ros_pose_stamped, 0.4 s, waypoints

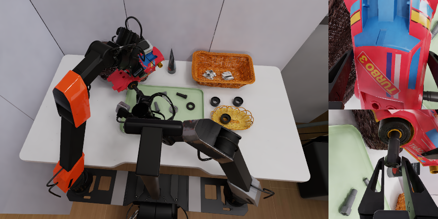R 323 101 141, 91 36 -22, 35 -34 87, 20. L 435 109 190, 57 -23 -79, -70 -64 -32, 90. Camera -109 -34 799, 49 3 -87, 8 -100 1
right_pose: {position: {x: 0.3225, y: 0.1007, z: 0.1411}, orientation: {x: 0.573, y: 0.531, z: 0.583, w: 0.223}}
right_gripper: {position: 0.0197}
left_pose: {position: {x: 0.4351, y: 0.1086, z: 0.1903}, orientation: {x: -0.846, y: 0.421, z: -0.326, w: 0.025}}
left_gripper: {position: 0.0903}

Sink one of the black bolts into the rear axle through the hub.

right_pose: {position: {x: 0.3291, y: 0.1134, z: 0.1458}, orientation: {x: 0.612, y: 0.531, z: 0.530, w: 0.250}}
right_gripper: {position: 0.0052}
left_pose: {position: {x: 0.4357, y: 0.1083, z: 0.1898}, orientation: {x: -0.846, y: 0.421, z: -0.326, w: 0.025}}
left_gripper: {position: 0.0499}
